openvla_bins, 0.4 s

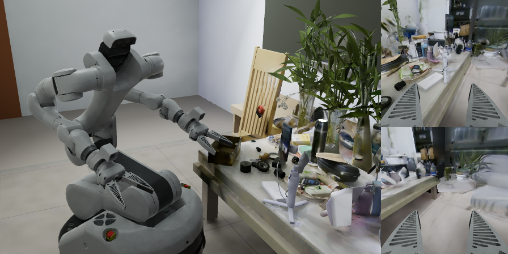R -179 241 1297, 73 55 -41, -62 27 -73, 119. L 139 92 1680, 73 54 -42, -61 25 -75, 119. Base. Camera 846, 0 -94 -34

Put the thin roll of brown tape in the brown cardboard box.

128 128 128 128 128 128 253 128 128 128 128 128 128 253 144 127 124
